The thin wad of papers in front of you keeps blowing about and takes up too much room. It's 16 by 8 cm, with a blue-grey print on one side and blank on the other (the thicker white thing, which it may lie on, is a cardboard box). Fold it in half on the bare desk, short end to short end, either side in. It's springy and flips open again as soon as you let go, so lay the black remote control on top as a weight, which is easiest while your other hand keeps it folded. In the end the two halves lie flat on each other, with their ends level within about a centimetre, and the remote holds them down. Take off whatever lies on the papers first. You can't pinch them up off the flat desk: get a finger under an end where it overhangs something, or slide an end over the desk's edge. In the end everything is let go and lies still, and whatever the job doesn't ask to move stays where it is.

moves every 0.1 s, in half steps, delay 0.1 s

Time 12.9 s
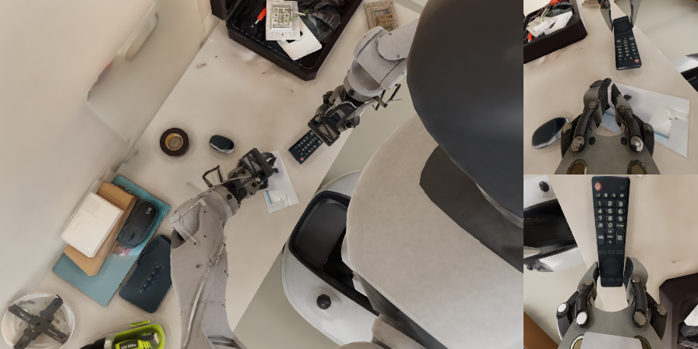C581 R539735316473593475432500573044e631660351 L504736297565537566564520425000e480667193

L500510500
L500514500
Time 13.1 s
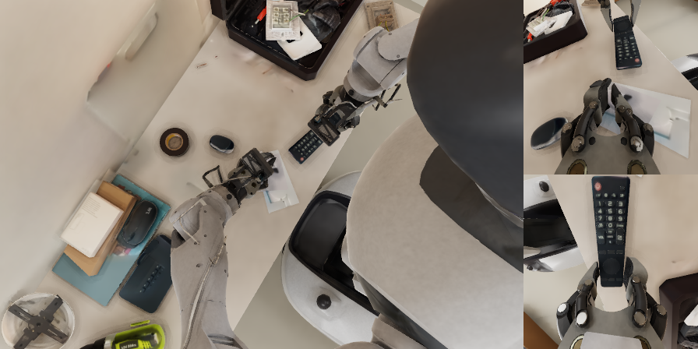C581 R539735316473593475432500573044e631660351 L505736298566536566564520426000e480667194

L501518497
L500516496e494496506
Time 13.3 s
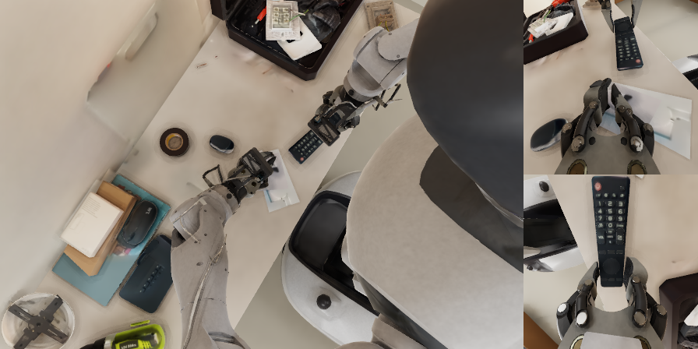C581 R539735316473593475432500573044e631660351 L505736298566535566564520426000e480667195

L499516491e493494504
L498516489495500503500
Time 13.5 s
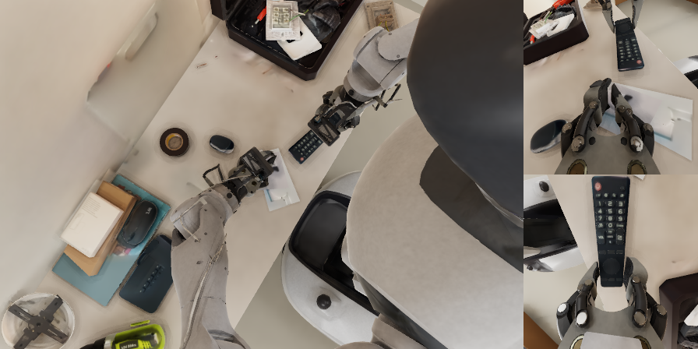C581 R539735316473593475432500573044e631660351 L505736299566535567564521426000e480667195

L498516489495500503500
L498516489495500503500
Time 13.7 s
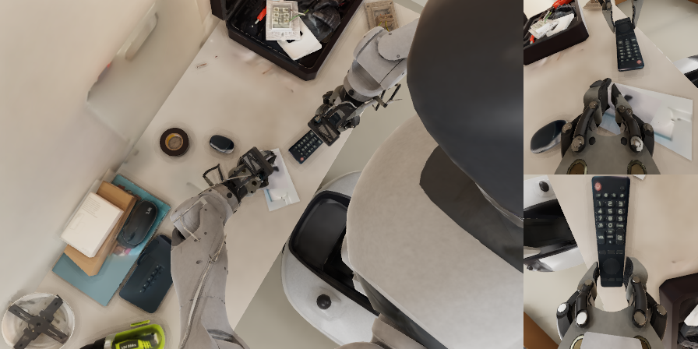C581 R539735316473593475432500573044e631660351 L505736299566535567564521426000e479666195

L498516489
L498516489
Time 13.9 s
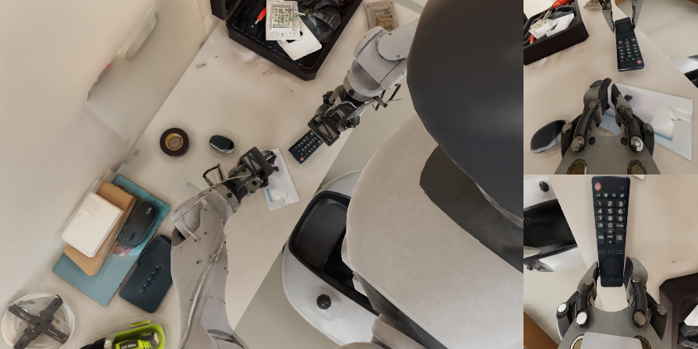C581 R539735316473593475432500573044e631660351 L505736299566535567564521426000e479666195

L498516489
L501516487495498503500
L504516483495494503500
L509518477496488500500
